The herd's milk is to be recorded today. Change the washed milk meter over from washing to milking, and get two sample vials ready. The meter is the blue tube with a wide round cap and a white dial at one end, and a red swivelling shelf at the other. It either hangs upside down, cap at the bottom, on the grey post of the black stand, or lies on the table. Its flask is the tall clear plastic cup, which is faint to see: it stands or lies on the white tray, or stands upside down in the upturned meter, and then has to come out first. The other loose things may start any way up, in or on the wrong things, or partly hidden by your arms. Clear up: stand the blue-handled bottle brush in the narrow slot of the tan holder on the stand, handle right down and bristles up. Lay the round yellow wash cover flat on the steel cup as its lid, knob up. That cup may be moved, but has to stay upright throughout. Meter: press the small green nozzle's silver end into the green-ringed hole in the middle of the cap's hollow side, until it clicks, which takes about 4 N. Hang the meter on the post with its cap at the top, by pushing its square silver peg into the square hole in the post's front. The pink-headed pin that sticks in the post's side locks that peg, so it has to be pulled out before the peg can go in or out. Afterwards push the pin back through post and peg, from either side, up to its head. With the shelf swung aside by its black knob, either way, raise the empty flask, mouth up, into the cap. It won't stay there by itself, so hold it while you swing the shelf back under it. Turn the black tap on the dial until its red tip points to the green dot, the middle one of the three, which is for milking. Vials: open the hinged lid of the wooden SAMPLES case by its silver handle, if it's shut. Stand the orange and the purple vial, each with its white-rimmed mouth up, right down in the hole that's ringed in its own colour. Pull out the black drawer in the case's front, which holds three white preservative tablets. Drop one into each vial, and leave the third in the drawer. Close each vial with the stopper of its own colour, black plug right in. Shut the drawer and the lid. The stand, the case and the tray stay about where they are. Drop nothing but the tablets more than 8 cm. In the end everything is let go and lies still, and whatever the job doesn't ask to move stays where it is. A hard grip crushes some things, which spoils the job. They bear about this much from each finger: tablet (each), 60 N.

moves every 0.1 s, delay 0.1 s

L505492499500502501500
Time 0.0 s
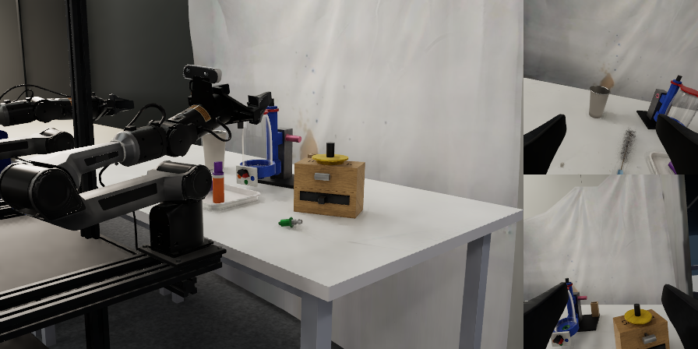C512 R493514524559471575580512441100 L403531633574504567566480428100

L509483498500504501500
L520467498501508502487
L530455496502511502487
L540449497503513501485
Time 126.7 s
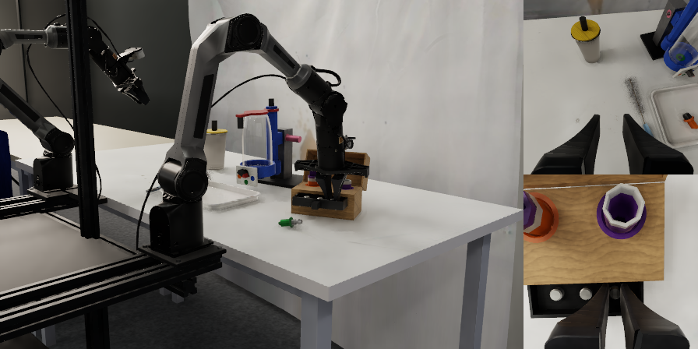C512 R540576542511597522590500456012 L417527637552575541559503419025

hold
R500500499500501500506
hold
hold
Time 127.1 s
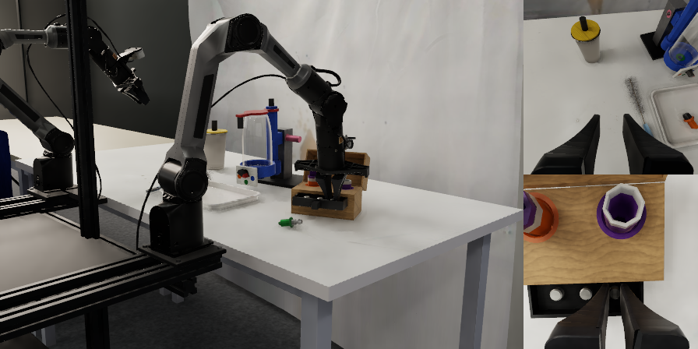C512 R540576542511597522590500456012 L417527637552575541559503419025

hold
R500495500
R499490500
R500481502
R502472504502500499500
R508470514506502496500
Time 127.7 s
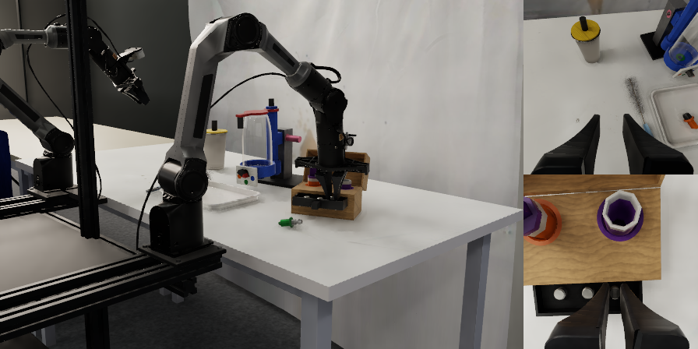C512 R540573543511597523589501455012 L417527637552575541559503419025

R512472524509504494500
R515476530512505493500
R515480531513506493500
R514483527512505494500
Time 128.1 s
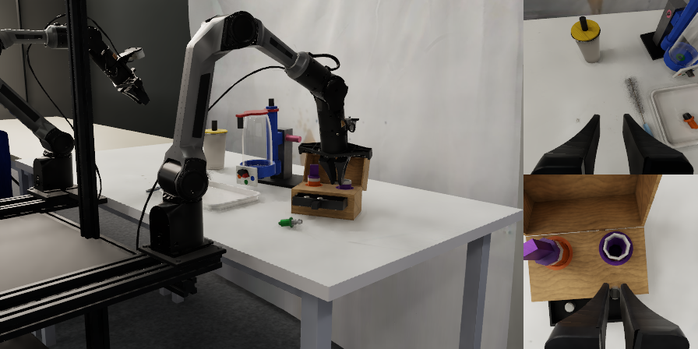C512 R544566549517594530588500452012 L417527637552575541559503419025

R511487521509504495500
R510492518507503496500
R509497516506503497500
R508499514506503497500
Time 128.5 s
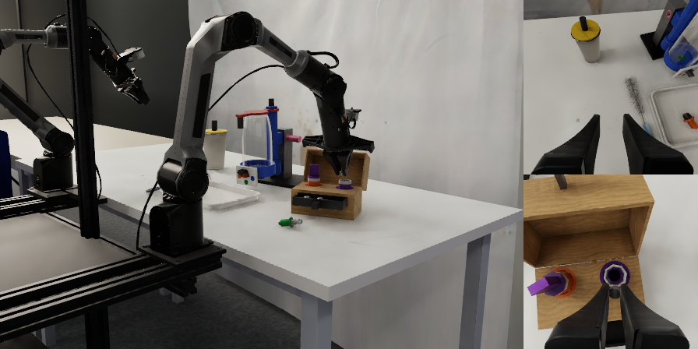C512 R547563556523590538586500449012 L417527637552575541559503419025

R506499510504502498500
R504502506503501499500
R502506503
R502507502
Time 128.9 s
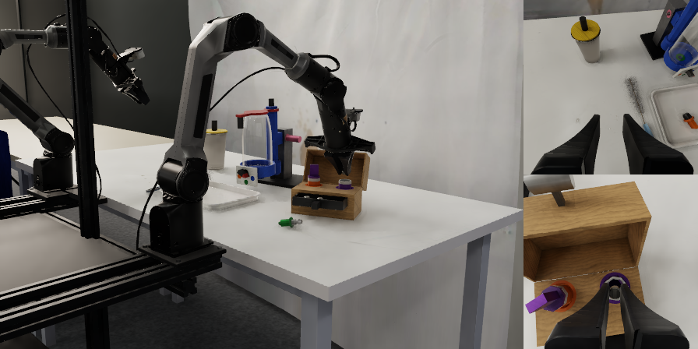C512 R549563559525588541584501446012 L417527637552575541559503419025

R501509501
R500508500
R500506500
R500504500
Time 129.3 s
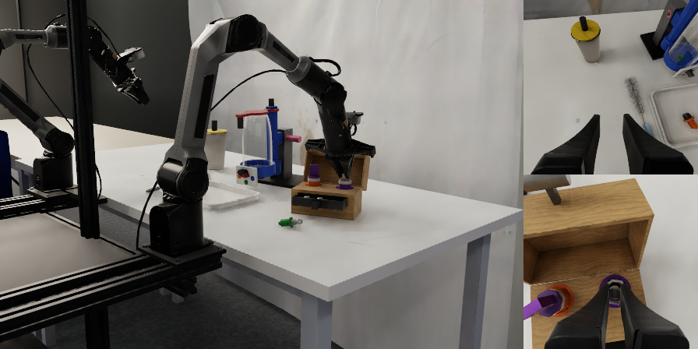C512 R549565559525587542584501446012 L417527637552575541559503419025

R500502500
R500502500
R499502500
R499502500
R500502500
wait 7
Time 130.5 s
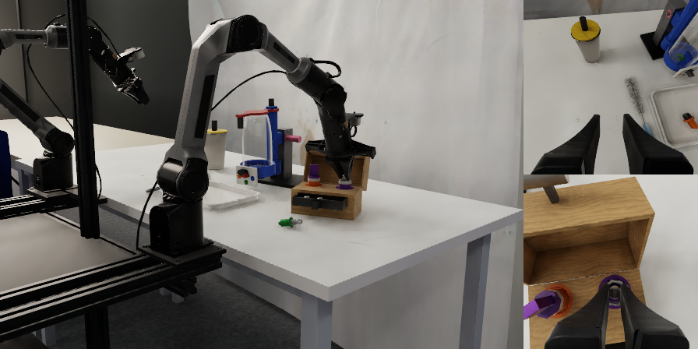C512 R549566559526587542584501446012 L417527637552575541559503419025

hold
hold
R499500500500501499515
R499500500500501499515
R500499500500501500509
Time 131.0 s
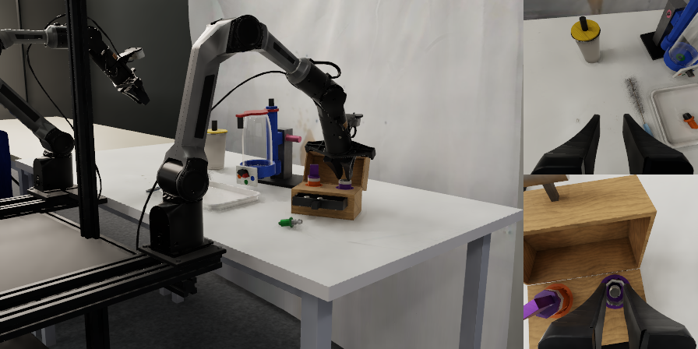C512 R549566559526587542584501446021 L417527637552575541559503419025

R501498500
R501497499
R501497499
R501497499
R501497500
R501497500
R501498500
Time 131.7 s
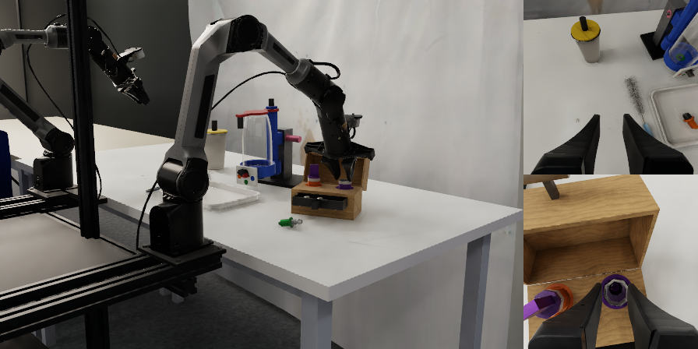C512 R549566559526587542584501446026 L417527637552575541559503419025

R501498499
R501497500
R501498500
R501498500
R501498499
R501498499
R501498500
R501498500
R501497500
R501498499
R501493499
R500488500
R498482500499497500500
R496476499499495499500
R491476498498490499500
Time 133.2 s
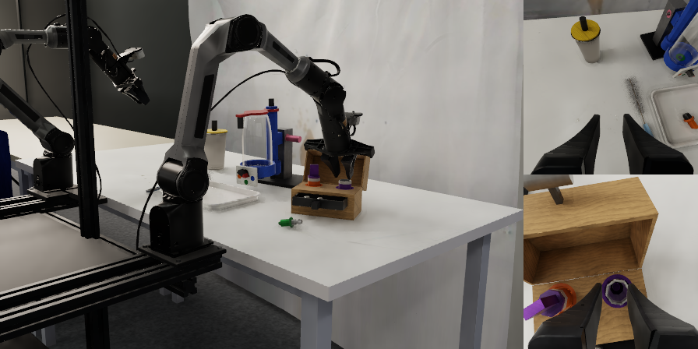C512 R548564559525587542585502447026 L417527637552575541559503419025

R486479498498485500500
R482483498497481500508
R480484497498479500508
R480484498499479500508
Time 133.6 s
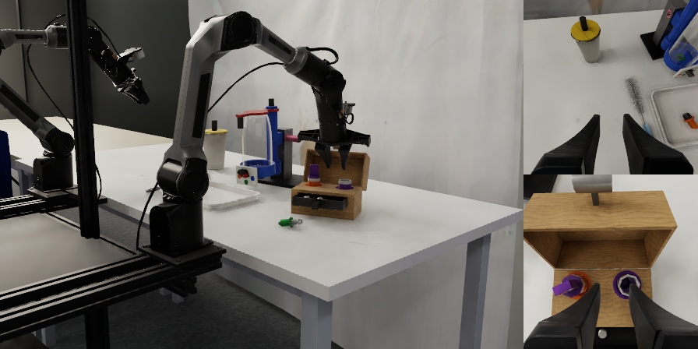C512 R543559559517589543592501462032 L417527637552575541559503419025

R480483498500478499505
R480482499501478499500
R480482499502479499500
R486485499502486499500
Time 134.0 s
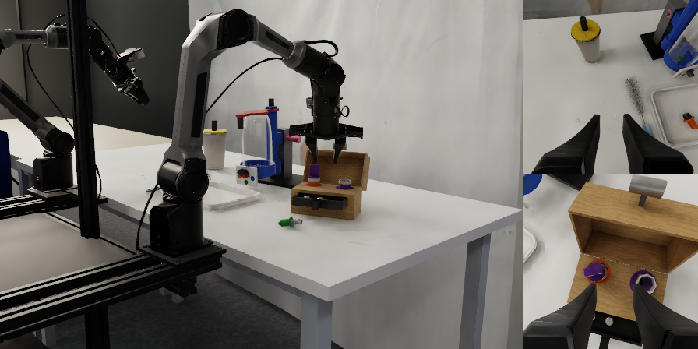C512 R537555559506589545599501486038 L417527637552575541559503419025

R488489501502488499500
R490492502503489499500
R492494502502491500500
R495497503502495500500
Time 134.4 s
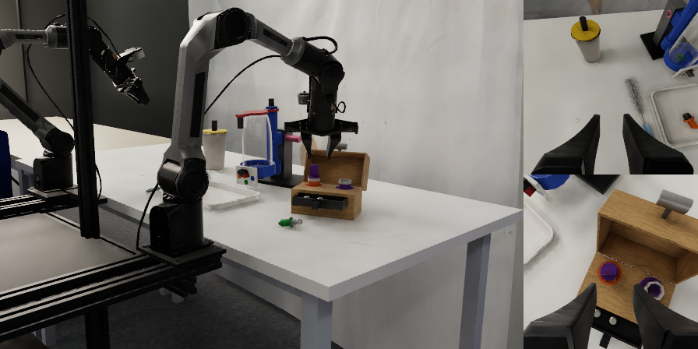C512 R533553560501588548600500500038 L417527637552575541559503419025

R497500503
R498503504
R497505504500498501500
R498507504
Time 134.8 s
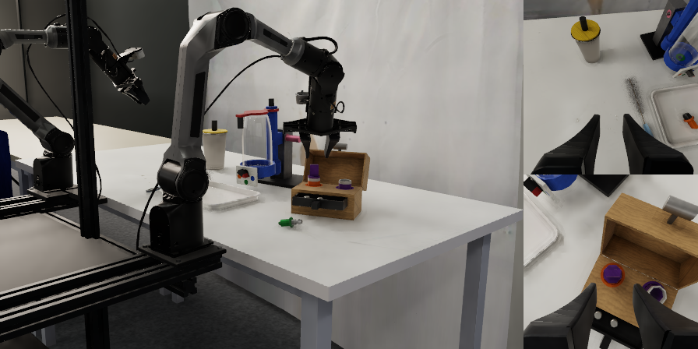C512 R532553561499587549600500502038 L417527637552575541559503419025

R498507504
R499504503
R499502502
R499502501
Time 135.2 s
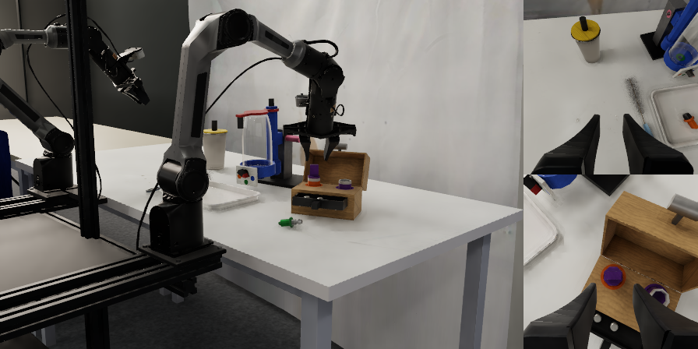C512 R532555561498588548600500503038 L417527637552575541559503419025

R499502501
R499501501
R498501501
R498501501
R498501501
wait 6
R500503501
R500504503
R500508506500499501500
R500511508
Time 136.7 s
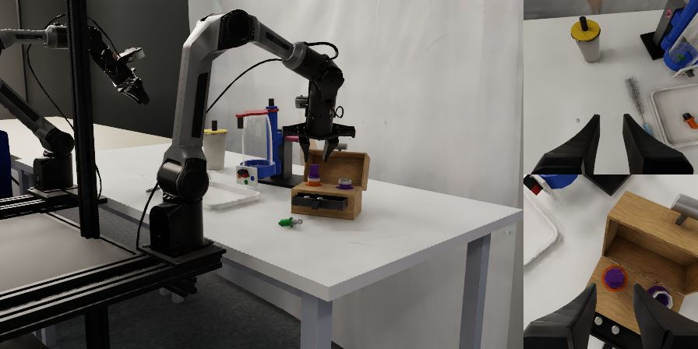C512 R531556562497588548600501504038 L417527637552575541559503419025

R500512508
R500510508
R500508506
R501505504
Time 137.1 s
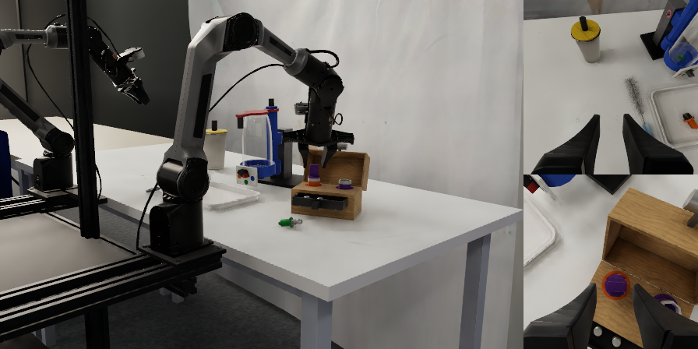C512 R531560565496588548600502505038 L417527637552575541559503419025

R501505503
R501506504
R500507505
R500507505
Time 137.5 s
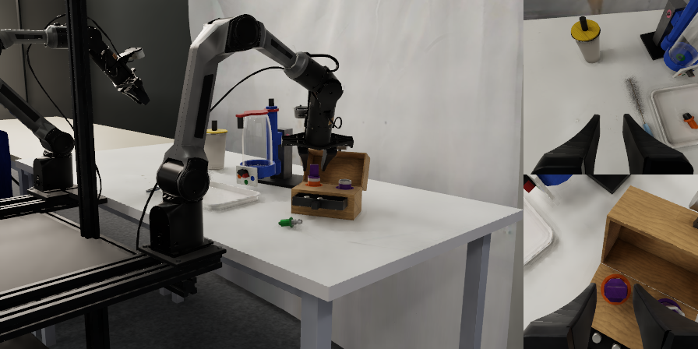C512 R531563566496588548600502505038 L417527637552575541559503419025

R500504503
R501502501
hold
hold
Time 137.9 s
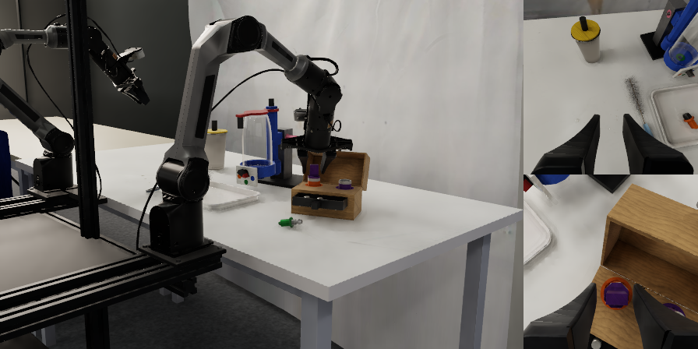C512 R531564567496588548600502505038 L417527637552575541559503419025

hold
R501500500500499500462
R501500500500499500462
R500499500500500500478
R500499500500500500481
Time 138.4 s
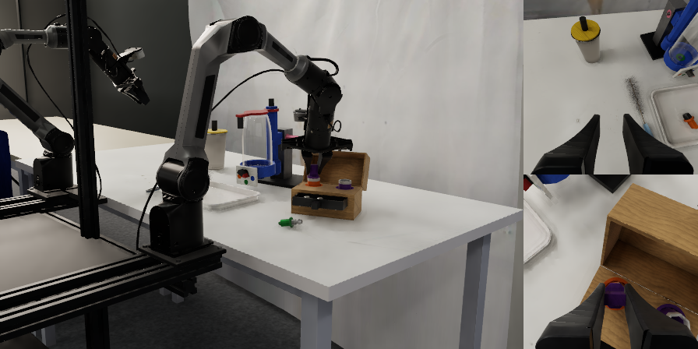C512 R531564567496588548600501505020 L417527637552575541559503419025

R500499500500500501481
R500499500500500501481
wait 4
R501495500
R500490500
R503481499
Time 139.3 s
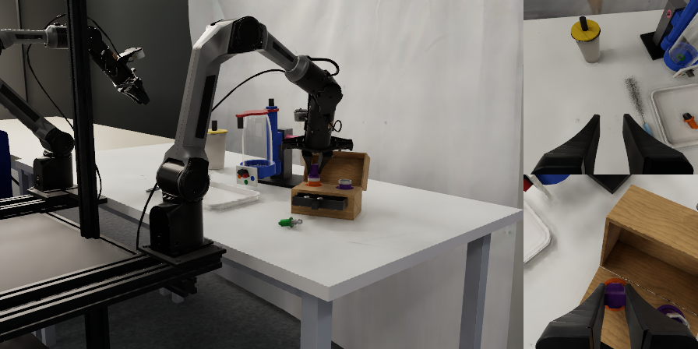C512 R531564567496587548600502505020 L417527637552575541559503419025

R507474499501499499490
R519471495
R528473491501498497490
R527481489500498497490
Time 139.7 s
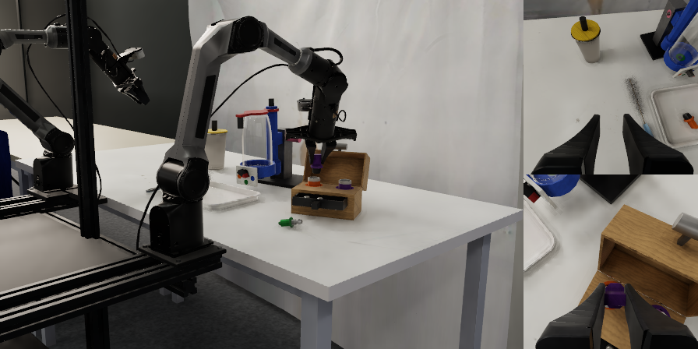C512 R534557568495586550600502507020 L417527637552575541559503419025

R525491486
R522497486499497499490
R521498487499497498490
R518498488499498498490
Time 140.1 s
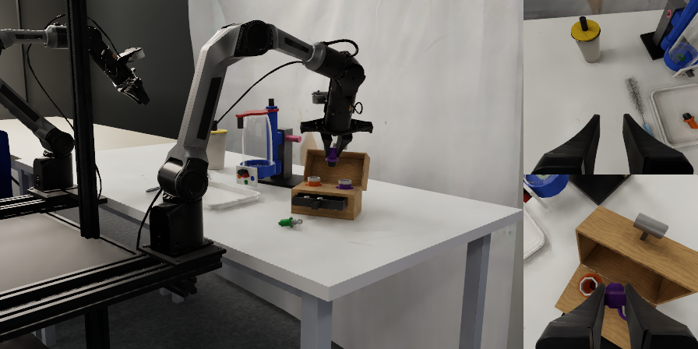C512 R543554565495586551600501508020 L417527637552575541559503419025

R512498491
R508501492
R506504493
R506506493
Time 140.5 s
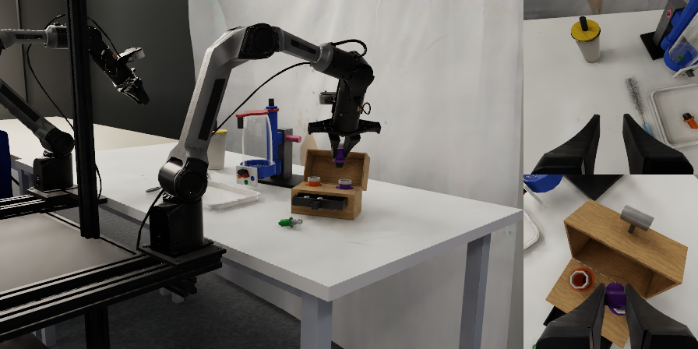C512 R546554563495586551600500510020 L417527637552575541559503419025

R507507493
R507507492
R506508492
R505505494
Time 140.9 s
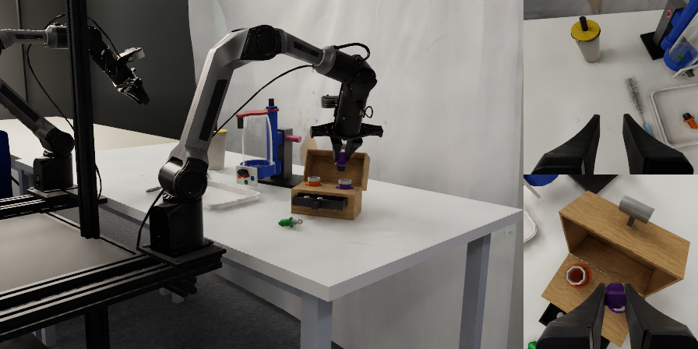C512 R547556562494586550599500511020 L417527637552575541559503419025

R504503496
R503501497
R503500497
R503500497
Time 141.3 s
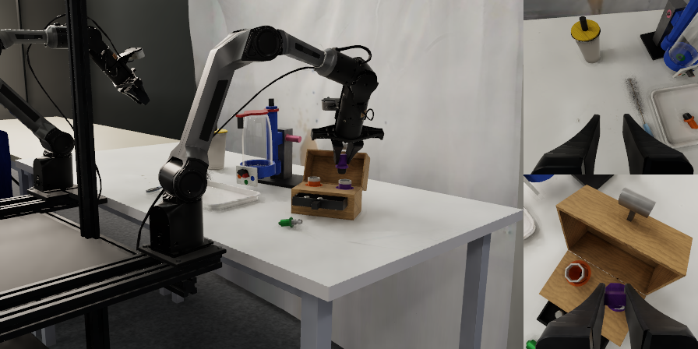C512 R547557562494587550599501511020 L417527637552575541559503419025

R503500497
R503500497
R502500497
R502500497
R502500498
R502499498
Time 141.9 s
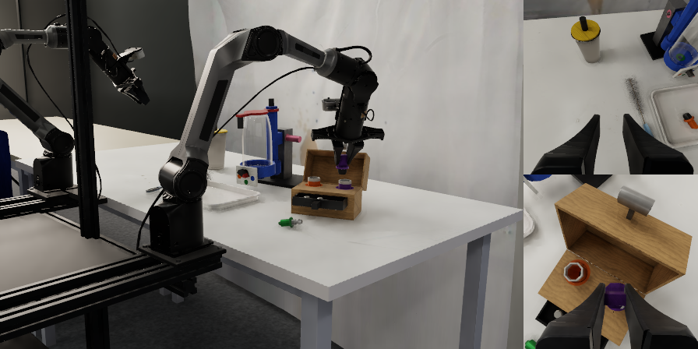C512 R547557561494587550599501511020 L417527637552575541559503419025

R502499498
R502499498
R502499498
R502499498
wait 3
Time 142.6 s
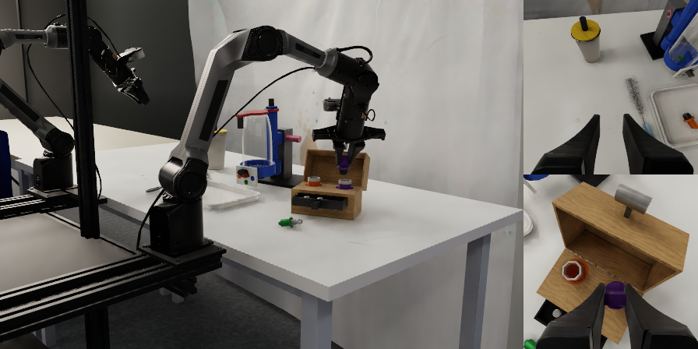C512 R548557561495587550599500510020 L417527637552575541559503419025

hold
R500500500
R501501499
R501503499
R502505498499500500490
R502506498
R503508498
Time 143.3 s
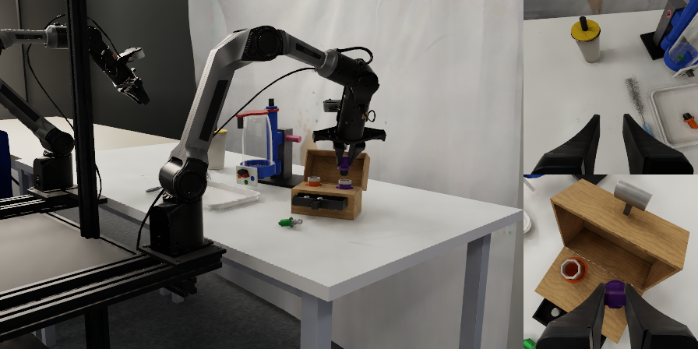C512 R548558560495587549599500510020 L417527637552575541559503419025

R502510498
R502512499
R501512499
R500512500
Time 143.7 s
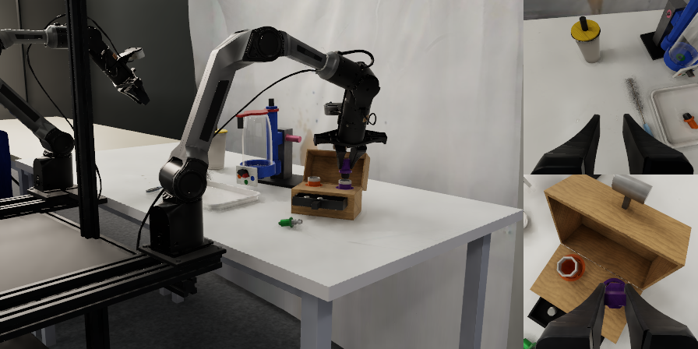C512 R549560560496587549599499510020 L417527637552575541559503419025

R500511500
R500511501
R500511501
R500511501
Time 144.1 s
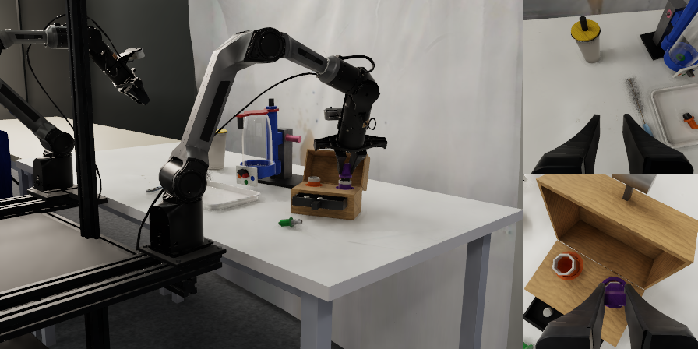C512 R549563559496587549599499510020 L417527637552575541559503419025

R500509501
R500506501
R500504501
R500504501
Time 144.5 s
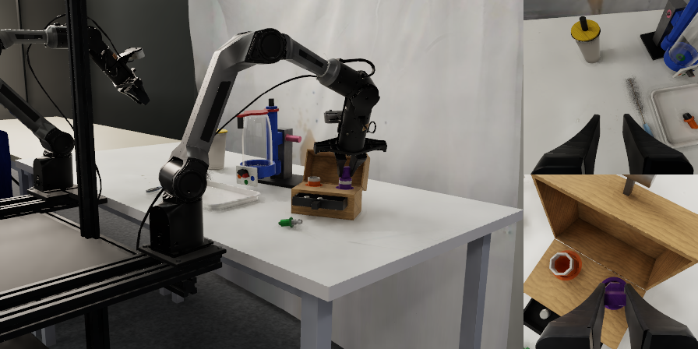C512 R549564560496587549599499510020 L417527637552575541559503419025

R500504501
R500504501
R500504501
R500504500
R500503500
R500503500
R500503500
R500503500
R500503500
R500503500
R500503500
R500503500
R500502500
R500502500
R500502500
R500502500
R500502500499500501514
R500502500499500501513
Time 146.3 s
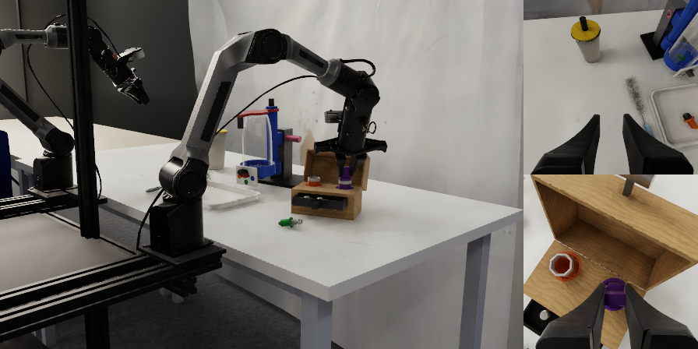C512 R549564560495587549599500510020 L417527637552575541559503419025

R499501500499500500510
R499493500
R499489500
R499489500
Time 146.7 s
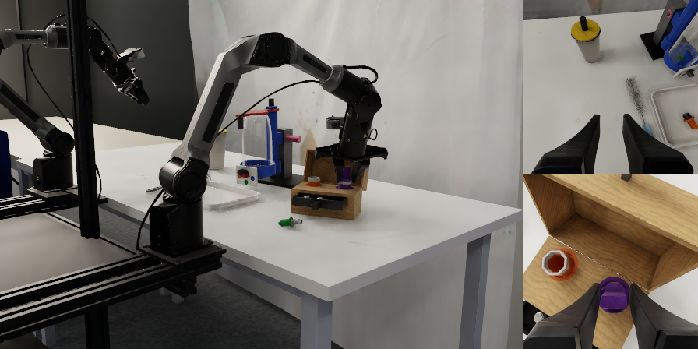C512 R549568560494587548599502510031 L417527637552575541559503419025

R499485497
R499480494
R499471490
R500462485500501498500
R496459483498505498500
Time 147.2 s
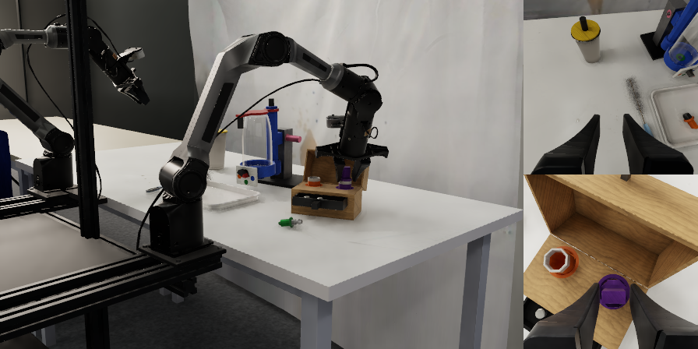C512 R550566558494588548599502510031 L417527637552575541559503419025

R492460484496509499500
R479466484493513498493
R467471483492515498493
R471479487494511498500
